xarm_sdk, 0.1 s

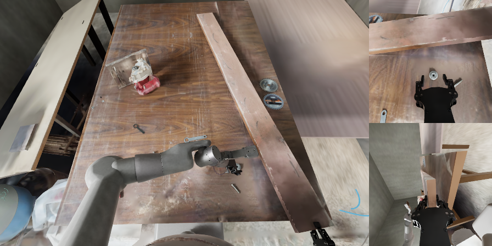R 111 -495 73, 98 6 -20, -20 -2 -98, 28. L 362 -227 62, 11 -63 -77, -99 -17 0, 62. Camera 148 0 854, 48 3 -88, 1 -100 -2
right.set_servo_cartesian([111.4, -495.3, 73.0, -101.8, -0.2, -86.4])
right.set_gripper_position(337)
left.set_servo_cartesian([362.1, -227.1, 62.2, 179.9, -39.7, -80.1])
left.set_gripper_position(752)

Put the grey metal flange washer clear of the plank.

right.set_servo_cartesian([111.3, -495.2, 72.8, -101.8, -0.2, -86.4])
right.set_gripper_position(0)
left.set_servo_cartesian([364.5, -237.7, 30.9, 180.0, -39.7, -80.4])
left.set_gripper_position(759)
